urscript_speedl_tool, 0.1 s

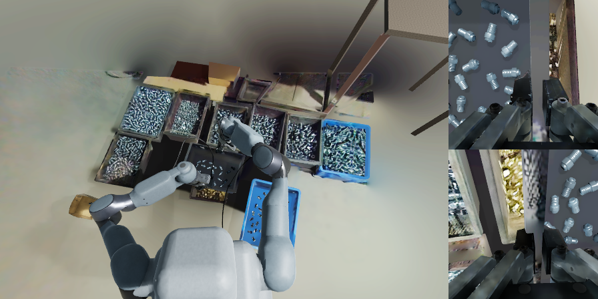R -29 1276 541, -27 96 -5, -25 -12 -96, 8. L -81 1277 334, 27 96 5, -23 12 -97, 9. Camera 1516, 1 92 40, 100 -1 0

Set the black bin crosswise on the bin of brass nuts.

speedl(in_tool([0.002, -0.002, 0.028, -0.02, -0.01, 0.01]), a=5) # right
rq_move(255) # right
speedl(in_tool([-0.010, 0.007, 0.028, 0.00, 0.00, 0.00]), a=5) # left
rq_move(255) # left
